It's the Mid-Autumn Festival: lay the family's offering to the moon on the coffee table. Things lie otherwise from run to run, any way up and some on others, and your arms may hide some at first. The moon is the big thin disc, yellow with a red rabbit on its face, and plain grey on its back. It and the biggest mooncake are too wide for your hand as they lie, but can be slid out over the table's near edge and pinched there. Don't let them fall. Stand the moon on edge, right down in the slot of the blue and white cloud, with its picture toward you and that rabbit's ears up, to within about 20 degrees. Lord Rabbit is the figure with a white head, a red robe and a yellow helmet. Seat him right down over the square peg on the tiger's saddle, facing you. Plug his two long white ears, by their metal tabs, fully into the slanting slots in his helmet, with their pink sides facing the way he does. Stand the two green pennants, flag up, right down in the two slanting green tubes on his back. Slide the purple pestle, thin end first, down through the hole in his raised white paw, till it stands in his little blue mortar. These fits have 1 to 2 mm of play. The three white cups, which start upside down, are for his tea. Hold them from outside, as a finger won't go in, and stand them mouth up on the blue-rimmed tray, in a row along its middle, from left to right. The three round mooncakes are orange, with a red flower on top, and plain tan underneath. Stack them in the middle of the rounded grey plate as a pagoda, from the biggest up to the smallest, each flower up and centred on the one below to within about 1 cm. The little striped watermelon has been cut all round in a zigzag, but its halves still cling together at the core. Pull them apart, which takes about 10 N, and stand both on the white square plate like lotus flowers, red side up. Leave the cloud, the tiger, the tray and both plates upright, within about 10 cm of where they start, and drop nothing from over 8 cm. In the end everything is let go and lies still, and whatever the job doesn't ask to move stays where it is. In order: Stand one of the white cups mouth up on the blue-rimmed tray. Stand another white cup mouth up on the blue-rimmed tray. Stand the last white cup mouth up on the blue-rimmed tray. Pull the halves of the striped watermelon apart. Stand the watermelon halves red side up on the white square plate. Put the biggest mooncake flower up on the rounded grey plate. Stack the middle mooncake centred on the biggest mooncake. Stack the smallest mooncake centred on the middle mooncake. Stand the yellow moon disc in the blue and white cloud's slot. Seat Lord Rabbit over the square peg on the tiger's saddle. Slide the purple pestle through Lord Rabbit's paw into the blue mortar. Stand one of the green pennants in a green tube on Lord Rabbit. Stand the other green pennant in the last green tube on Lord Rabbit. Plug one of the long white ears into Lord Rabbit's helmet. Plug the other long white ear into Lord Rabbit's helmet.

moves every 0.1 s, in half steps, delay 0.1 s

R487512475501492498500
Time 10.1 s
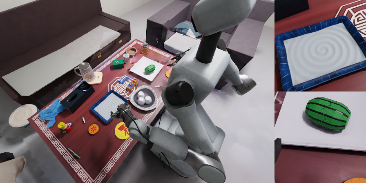C555 R577702475430561537547501588101e678658370 L464694350451555568582503556101e582654257

R476522449501484498500
R479516458498486499500e536458518
R481518459499486497500e544454528
R478528443499482496500
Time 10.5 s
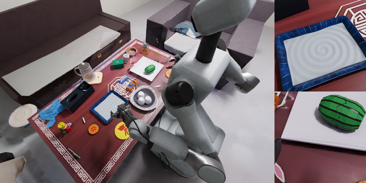C555 R573706468427561530538500592101e681653371 L464694350451555568582503556101e582654257

R476526442499484497500
R473524444499482497500e524474524
R471526439499480496500e527474534
R472528435499480496500
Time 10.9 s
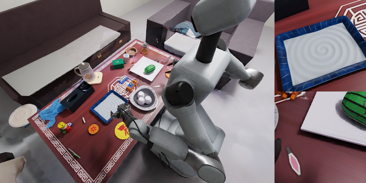C555 R568712456426564521526499596101e686649376 L464694350451555568582503556101e582654257

R469524436499480497500
R469526436499480497500
R468526436501480498500
R481514461500488500500
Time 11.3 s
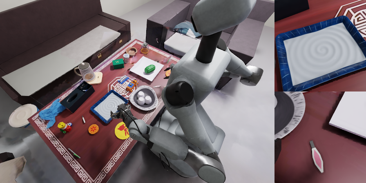C555 R562717443425565510512498599101e688647381 L464694350451555568582503556101e582654257

R481516461498488499500
R476524449499482497500
R469528436499480497500
R481516461501488498500
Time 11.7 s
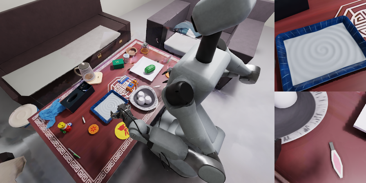C555 R558721433425567502501499600101e688649385 L464694350451555568582503556101e582654257

R481516461499488497500
R476524449499482497500
R469528436499480497500
R483518461501488498500
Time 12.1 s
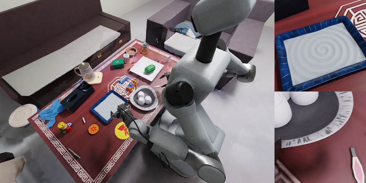C555 R553726424427568494490499600101e688652390 L464694350451555568582503556101e582654257

R481516461500488500500
R476524449501484498500
R472526441499482497500
R481518461499488497500
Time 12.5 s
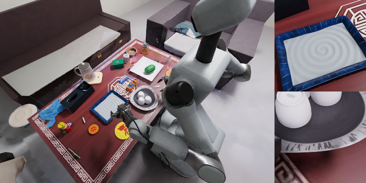C555 R548730414429569487480499598101e686656395 L464694350451555568582503556101e582654257

R487514469499490497500
R487514469499488497500
R486514471501490498500
R489512476501492498500
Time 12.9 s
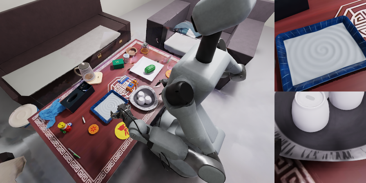C555 R545732408431570482473499596101e684660399 L464694350451555568582503556101e582654257

R492510479498494499500
R494510486
R495508488501496498500
R495506488
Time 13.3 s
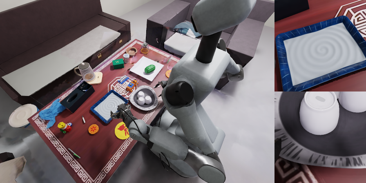C555 R544734405432570479470499595101e682662400 L464694350451555568582503556101e582654257

R495504490500496500500
R497506489
R497506491500496500500e492510493
R498504493
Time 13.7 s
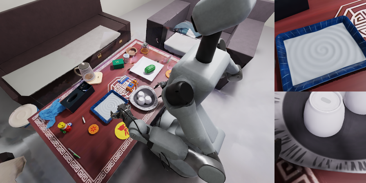C555 R543735403433571477468499595101e681663401 L464694350451555568582503556101e582654257

hold
hold
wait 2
R479520494
R459540485
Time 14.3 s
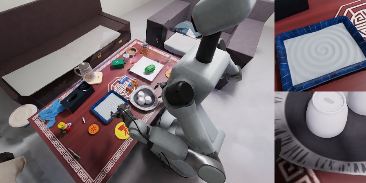C555 R542736402433570477467499594101e679666399 L464694350451555568582503556101e582654257

R450550478
R456548480
R465540485
R473532487
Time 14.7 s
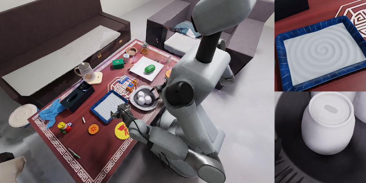C555 R533745399432570477467499595101e671673398 L464694350451555568582503556101e582654257

R476528490
R480522492e476520484
R485518493e480516483
R489512495
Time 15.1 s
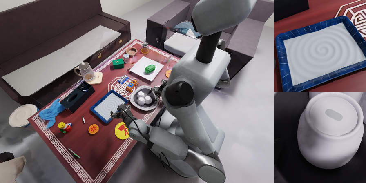C555 R528750397433570477467499595101e666677397 L464694350451555568582503556101e582654257

R490512497
R491510495
R491508495
R493508496
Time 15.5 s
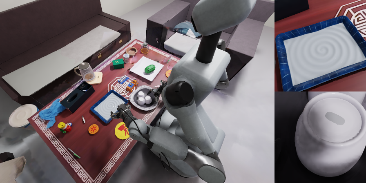C555 R527752397433570477467499595101e664679396 L464694350451555568582503556101e582654257

R493508496
R493510496
R495506496500500500460
R498502499500500500460
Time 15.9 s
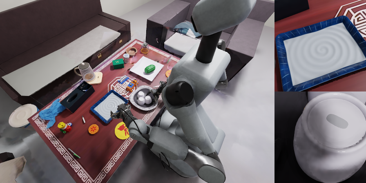C555 R525753396433570477467500595091e663680396 L464694350451555568582503556101e582654257

R500500500500500500466
R500500500500500500485
R500500500500500500489
R500500500500500500489
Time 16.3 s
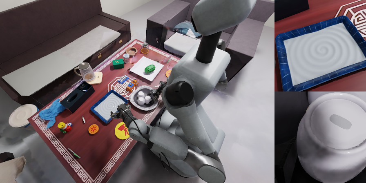C555 R525753396433570477467499595068e663680396 L464694350451555568582503556101e583653257

R500500500500500500489
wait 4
R506482502 L512502510501506509500
R510464503 L523506520504514516500
R510444507491500503490 L538516526505518516500e513468485
R507434511484502505490 L539518529504518520500e508466481
R500446521479504508490 L543522530504520520500
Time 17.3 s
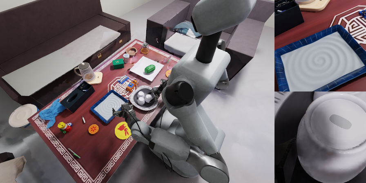C555 R527744397432568473468505594068e665678397 L469694356452545575587515547101e585650256

R493456517469502511490 L544518533506522521500
R491470522467504511490 L544520533506522523500
R490474526467504511490 L546520533505522525500e486490485
R489472522467504511490 L544518534505522525500e478494483
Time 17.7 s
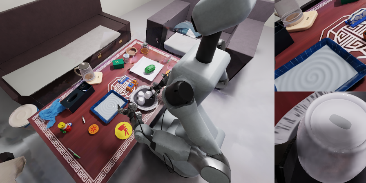C555 R525735398426553458467526591068e664679398 L477696363457533584589531533101e585648255

R490472524467504511490 L548520534506524523500
R490470520465504510490 L544518534507524523500
R489472522465504510490 L541516536507522525500
R488472519465504510490 L539516535506522527500
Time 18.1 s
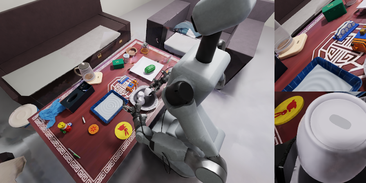C555 R523728401421534449466546582068e659682399 L487699370468522592586547518101e581650254

R487474521465504510490 L541514536507522525500e471524499
R488472519465504512490 L539514535507522525500e463522497
R490472520465504510490e482510517 L543516536507524525500
R490472518465504510490e485508522 L541514538507522525500
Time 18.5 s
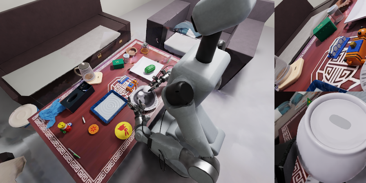C555 R520720405417513445464563569068e654686400 L497701378482512598577563507101e573654253

R491474514465502510490 L539512537507522525500e393490452
R490472512464502510490 L543512536507524525500e352474436
R488470513464502510490 L554520535503528524500
R489474515467504511490e490504526 L548518534504524522500
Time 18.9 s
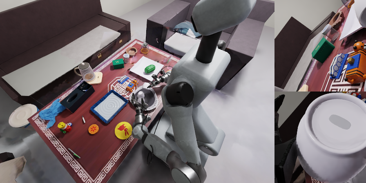C555 R518714407417494445460574553068e651687402 L503703384494506600565576500101e558655249

R491478514472504508490e498500535 L535510530506518521500e427508498
R497490503480498504490 L528510523504516516500e441506501
R496492499489498503490 L517508514502510507500
R495492503491500503490 L512504510502506507500
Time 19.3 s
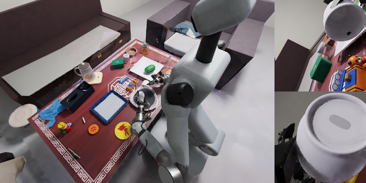C555 R517710410417480449456580540068e649688406 L510705389506503600554584494101e543656248

R497488503488502505490e504498522 L514504510501506509500e454494499
R497488503488502505490e506496527 L513502512502506507500e439488496
R501496498491498501490 L516506509500508506500
R498494499493500502490 L514504509501506504500
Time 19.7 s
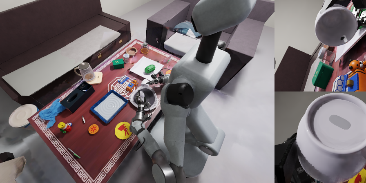C555 R516708411417474451454582534068e649688408 L513706391511502599549587493101e536655248

R497492501492500504490 L508502509503506505500e456492501
R497490501491500503490e499498516 L508502509502506507500e443488501
R497492503491500501490e502496521 L511508505500506506500
L509502505
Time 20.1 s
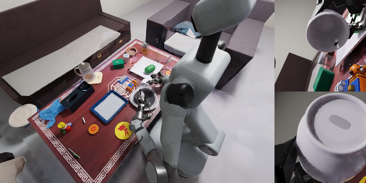C555 R516706412417470453453583529068e648688410 L515706393514502599545589492101e529654249

Le470490501
Le471488499
hold
hold
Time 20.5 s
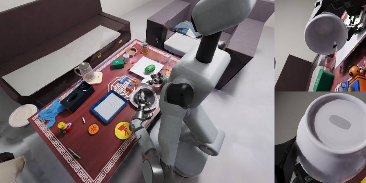C555 R515706411417469453453583529068e649688411 L515707393514502599545589492101e526654249

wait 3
L502500528
L506502554
L508496567e475536532
L508496563e465528531
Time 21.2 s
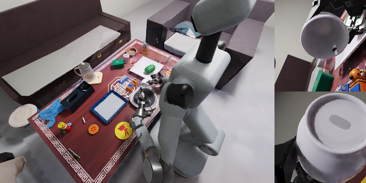C555 R515706411417469453453583529068e649688411 L515707402513502599545589492101e526659253

L511498547
L509498538
L505500533
L502500528e480512517
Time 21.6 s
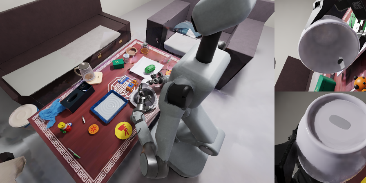C555 R515706411417469453453583529068e649688411 L517706410514501599545589492101e522663257

L502502521e475504513
L504502514
L505502512
L502502513
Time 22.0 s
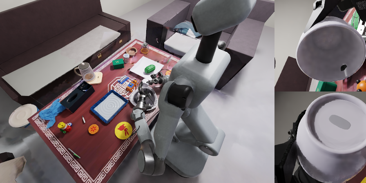C555 R515706411417469453453583529068e649688411 L517706414514501599545589492101e520665260

L502502513
L502502513e482502509
L502502513e481500509
L502500507499502502460
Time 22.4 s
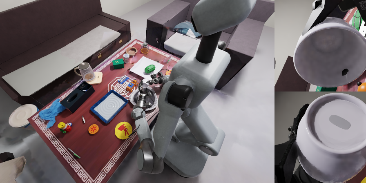C555 R515706411417469453453583529068e649688411 L518706417514501599545589492101e519666261

L501502503499502502460
L501502498500500500466
R501504498 L500498500500500500485
R501504496 L499496502500500500487
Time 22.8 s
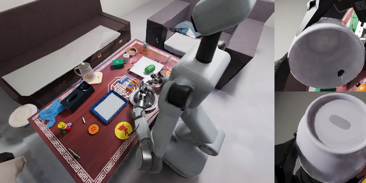C555 R515706412417469454453583529068e649688411 L518707417515502599544589491071e517666262

L499496502500500500487
L499496502501500498487
L499496502
L499496502
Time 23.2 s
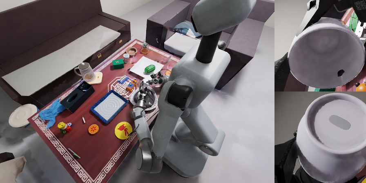C555 R515706412417469454453583529068e649688411 L518707417515502599544589491071e517666262

hold
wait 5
R501502498500500500521
R501502498500500500521
R500502500500500500516
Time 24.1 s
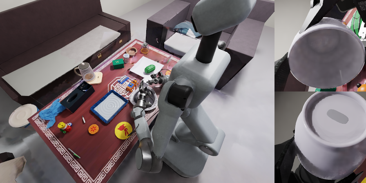C555 R516706411417469453453583529084e649688411 L518706417515501599545589492071e517666262

R499498502500500500505 L501510496
L501510496
L501508496
L501506496
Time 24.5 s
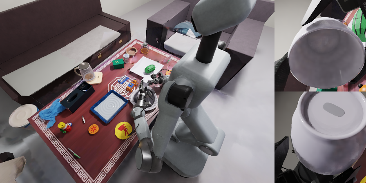C555 R516706411417469453453583529088e649688411 L518706417515501599545589492071e517665262

R501500503 L483502488497500503490
R505500504 L464496481494500505490
R507502504 L447500475484500510490
R508504507 L443508476477502514490
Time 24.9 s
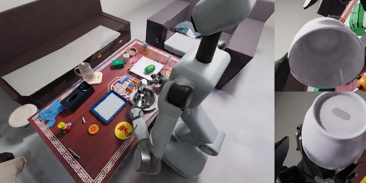C555 R516706412417469453453583529088e649687411 L512708413515509598542590486071e513661260

R508504507e507494517 L438508477474504517490
R508504507e509492519 L439510479472504516490
R508508500 L439510481471504518490
R506506502 L439510481471504518490
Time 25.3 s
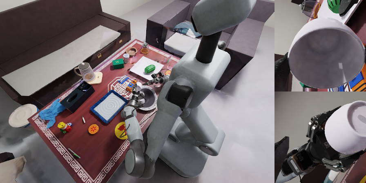C555 R518707413417469453453583529088e650687413 L500712408516532593531588465071e504651257

R507506504 L437510481471502518490
R509504505 L437510481471502518490
R511504505e509492519 L437510481471504518490
R511506505e510492522 L435510480471504518490
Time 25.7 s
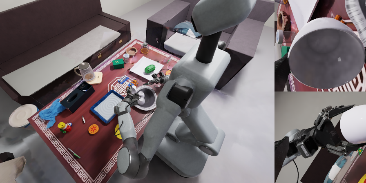C555 R519707414417469454452583529088e651686415 L488717403513554583519581444071e497644258

R510510503 L434510482471504518490
R510506503 L434510482469504518490
R511506505 L434512482469502518490
R511506505 L436512482471502518490
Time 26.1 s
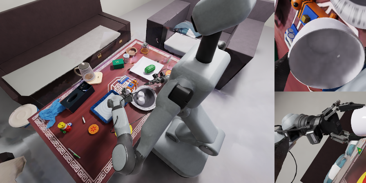C555 R521708414417469453452583529088e652685417 L475721397507574567508567426071e492643262

R510506507 L438514483471504518490
R512506508e507492519 L434514482472502516490
R514506509e507490523 L436514482472502516490
R513510504 L436516482469504518490e481534549
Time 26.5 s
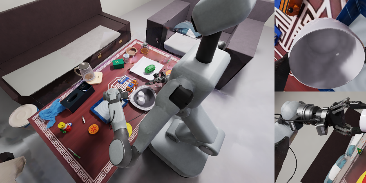C555 R523709416417469453453583529088e654684419 L462725391498587549498549413071e487648269

R513508506 L438516483469504518490e480536552
R514508509 L438514485472502516490
R516508509 L439516481472504516490
R516508509 L439516481470504516490
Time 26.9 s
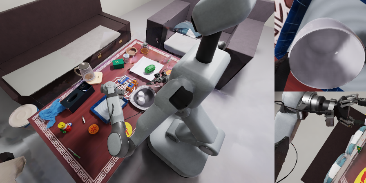C555 R526710417417469453452583529088e655683421 L449729386487595528490527404071e483653279

R515508511e506490521 L443518482471502514490
R514508510e506490523 L452514487477502514490e470492543
R511508504 L462514488482502511490e472482531
R508504500 L472516489485502508490
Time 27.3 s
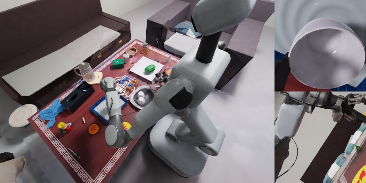C555 R529711419417469453453583529088e656681424 L439732383478597511487508401071e478654288

R506504502 L481520494491500503490
R506504502 L489520496493500502490
R506504502e503492518 L489516495495500503490e485482508
R506504502e502492520 L494512498497502503490e482474505
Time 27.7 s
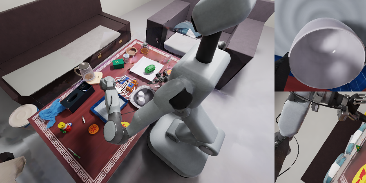C555 R530711420417469454452583529088e656681425 L437736382477597506486503401071e476653291

R504506499 L489510495
R502504501 L493510496496500501490
R503504503 L493510496496500501490
R503502503 L494508500497500503490e487486509
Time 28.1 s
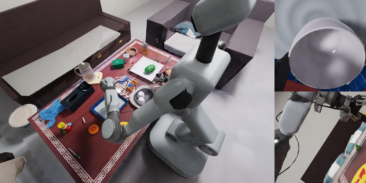C555 R530711420417469453453583529088e657680427 L435738381475597504486500401071e474651292

L494506498e486480506
Re500494515 L496502499
Re500494515
R501504498
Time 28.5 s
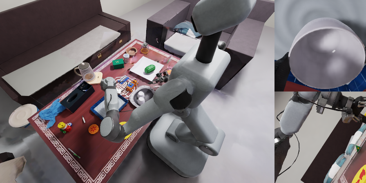C555 R530711420417469453453583529088e657679428 L435739381474597503486499401071e473649292

hold
hold
hold
hold
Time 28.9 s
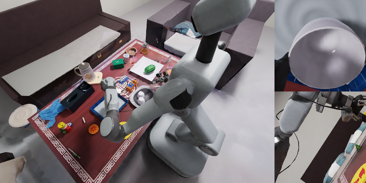C555 R530712420417469453453583529088e657679428 L435739381474597503486499401071e473649293

hold
hold
L500504500
L500510500
